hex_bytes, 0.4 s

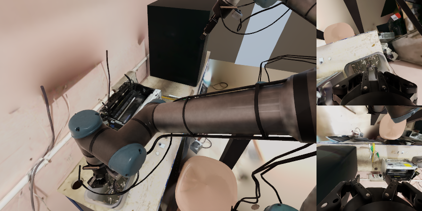R 222 285 842, -43 89 16, -35 0 -94, 87. L -172 598 263, 0 100 0, -59 0 -81, 22. Camera 711, 0 67 75, 100 0 0

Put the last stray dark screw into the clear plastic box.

8008008008008008000127FE8007F5800800800BEF
